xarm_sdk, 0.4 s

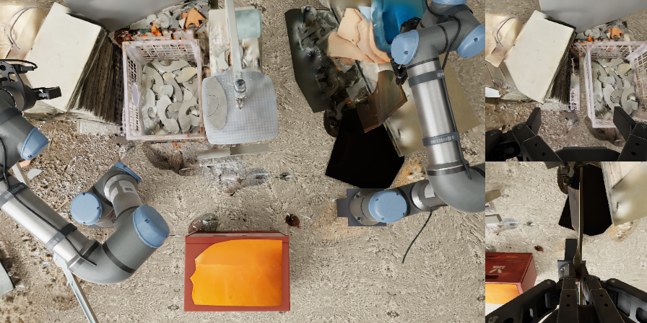R 421 -547 668, -38 2 -93, 2 -100 -3, 9. L 371 613 709, 48 1 -88, 4 -100 1, 88. Camera -10 3 1736, 14 -2 -99, -1 -100 2
right.set_servo_cartesian([421.1, -546.9, 667.7, -178.1, 22.1, 1.9])
right.set_gripper_position(88)
left.set_servo_cartesian([370.9, 612.9, 709.2, 179.5, -28.9, 2.2])
left.set_gripper_position(850)

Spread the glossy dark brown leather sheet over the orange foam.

right.set_servo_cartesian([332.9, -406.8, 708.2, -176.9, 22.0, 33.2])
right.set_gripper_position(4)
